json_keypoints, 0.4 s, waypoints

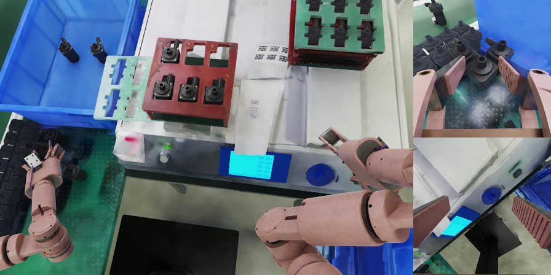R 390 -454 255, 29 -1 -96, -67 -72 -19, 81. L 376 334 79, 62 56 -54, 67 -74 0, 49. Camera 202 -239 875, 31 11 -94, 14 -99 -7
{"right": {"points": [354.9, -452.3, 370.0, 423.8, -417.5, 265.0, 355.8, -490.1, 245.3]}, "left": {"points": [301.3, 266.5, 144.2, 399.2, 308.6, 79.2, 353.1, 359.6, 79.2]}}

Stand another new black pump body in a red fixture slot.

{"right": {"points": [354.9, -452.2, 370.0, 423.7, -417.3, 265.0, 355.7, -489.9, 245.3]}, "left": {"points": [300.1, 267.9, 150.2, 384.8, 324.2, 85.3, 367.5, 343.9, 85.1]}}
